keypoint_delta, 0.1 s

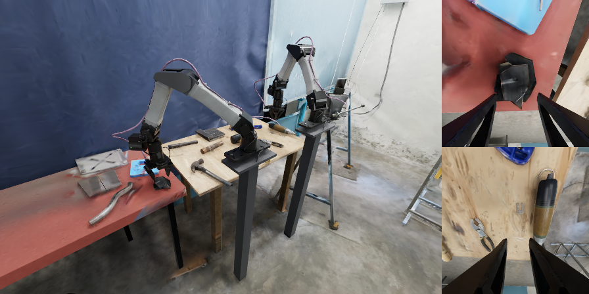R 377 526 1310, 0 100 -1, 76 0 64, 33. L -277 584 740, 2 100 -1, 78 -1 63, 62. Camera 646, 0 50 87, 100 0 0

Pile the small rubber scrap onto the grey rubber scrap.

R500500500497500497504500503 L500451500500500503493498498
